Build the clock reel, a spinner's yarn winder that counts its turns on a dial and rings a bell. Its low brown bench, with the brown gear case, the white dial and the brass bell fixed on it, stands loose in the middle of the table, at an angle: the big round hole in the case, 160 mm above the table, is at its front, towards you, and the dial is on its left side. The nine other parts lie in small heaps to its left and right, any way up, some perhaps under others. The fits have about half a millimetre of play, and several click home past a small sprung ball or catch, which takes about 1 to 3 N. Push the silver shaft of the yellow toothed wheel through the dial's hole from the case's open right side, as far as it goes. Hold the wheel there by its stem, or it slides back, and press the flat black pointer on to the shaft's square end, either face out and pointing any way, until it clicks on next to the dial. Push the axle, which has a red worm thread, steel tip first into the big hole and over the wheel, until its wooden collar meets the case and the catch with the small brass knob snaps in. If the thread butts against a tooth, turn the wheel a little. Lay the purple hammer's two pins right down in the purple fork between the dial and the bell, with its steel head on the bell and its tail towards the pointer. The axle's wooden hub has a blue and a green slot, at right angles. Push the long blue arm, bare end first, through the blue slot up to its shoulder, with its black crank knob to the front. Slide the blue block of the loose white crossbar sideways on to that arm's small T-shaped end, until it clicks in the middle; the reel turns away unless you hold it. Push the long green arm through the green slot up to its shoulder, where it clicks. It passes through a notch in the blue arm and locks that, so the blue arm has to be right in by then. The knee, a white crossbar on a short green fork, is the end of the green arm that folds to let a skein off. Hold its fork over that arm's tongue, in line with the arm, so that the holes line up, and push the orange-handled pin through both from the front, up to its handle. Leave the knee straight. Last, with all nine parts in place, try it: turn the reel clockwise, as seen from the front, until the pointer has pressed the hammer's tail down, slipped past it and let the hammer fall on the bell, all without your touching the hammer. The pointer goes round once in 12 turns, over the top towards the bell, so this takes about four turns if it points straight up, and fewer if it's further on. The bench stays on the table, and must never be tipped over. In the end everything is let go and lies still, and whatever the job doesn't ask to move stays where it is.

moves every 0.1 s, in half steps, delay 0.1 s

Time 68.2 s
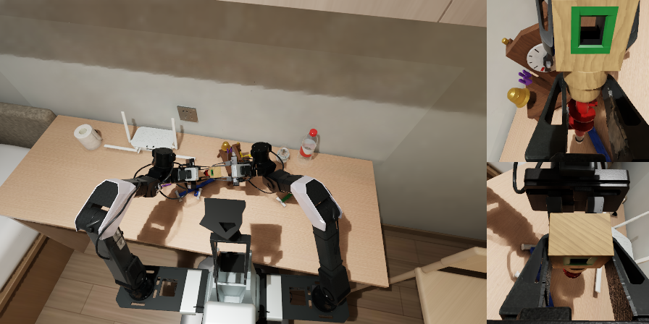C557 R472699362401510498493446584038 L471706367590534529508552415031

L484496497
L472492493
L460490492
R514502495510500500490 L464490492
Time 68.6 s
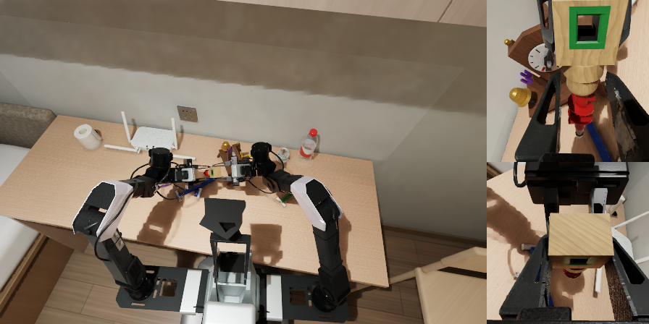C557 R472699362401510498493446584038 L467704365590533527506553415035

R528504491520500497490 L472490495
R561506475542502490490 L484496497
R591504466559502485490 L492500500
R610510449567500481490
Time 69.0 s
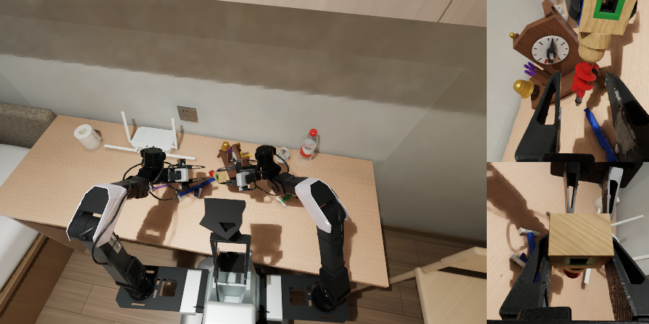C557 R479702358401515500489428569038 L464703365590533528507553416035

R615520439571498479490
R606534449573498475490
R595542466575496471490
R574542495567496469490
